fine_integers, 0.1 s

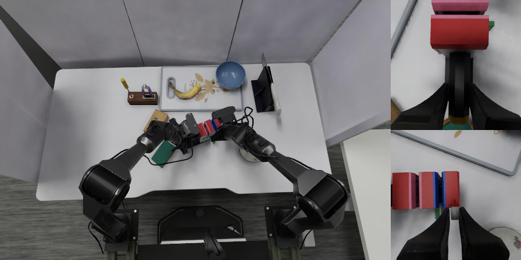R 334 -87 122, 40 15 -90, 36 -93 0, 10. L 316 57 72, 13 -32 -94, -93 -37 0, 25. Camera 59 30 998, 30 -1 -95, -2 -100 0
33399,-8739,12212,-29416,-5414,-6641,993,31557,5692,7163,24064,-16384,4355,2501

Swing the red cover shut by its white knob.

33224,-8757,11733,-29431,-5373,-6578,815,31549,5680,7164,24062,-16386,4355,0
